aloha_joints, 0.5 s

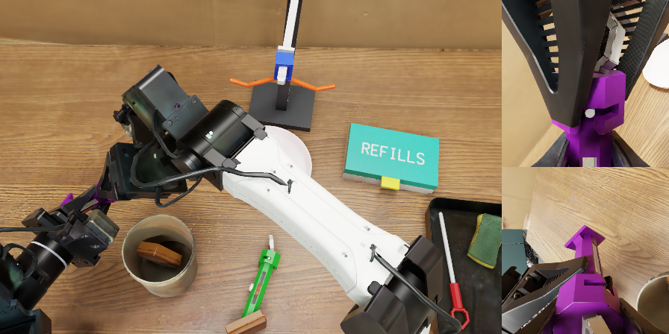R joints 49 114 116 -57 -32 40, 265 183 269, -5 72 -69, 32 -64 -70, 36. L joints 18 32 23 -6 42 50, 265 212 244, 88 -43 -18, -44 -63 -65, 24. Camera -2 -2 867, 46 -1 -89, 1 -100 1
[0.313, 0.561, 0.401, -0.102, 0.737, 0.877, 0.26, 0.848, 1.986, 2.030, -1.002, -0.552, 0.692, 0.38]

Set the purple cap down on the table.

[0.318, 0.563, 0.401, -0.105, 0.754, 0.880, 0.00, 0.842, 1.951, 1.984, -0.986, -0.540, 0.656, 0.00]
